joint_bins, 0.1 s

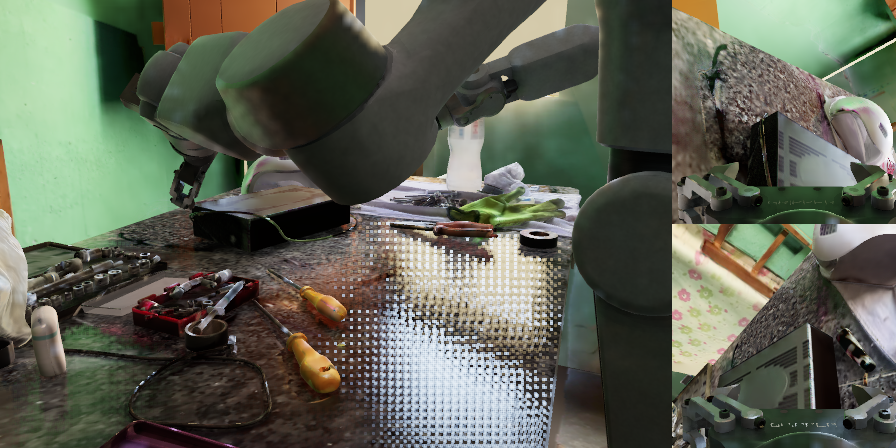R joints -16 31 -46 88 123 -15 1, 617 -198 124, 66 56 -49, 1 -67 -75, 101. L joints 44 -46 0 -86 -107 35 -14, 636 149 132, 63 -59 -50, -3 -66 75, 102. Camera -121 749 304, 61 -75 -25, -77 -63 0

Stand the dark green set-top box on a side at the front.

128 131 129 125 131 127 128 254 120 131 139 131 120 123 129 255
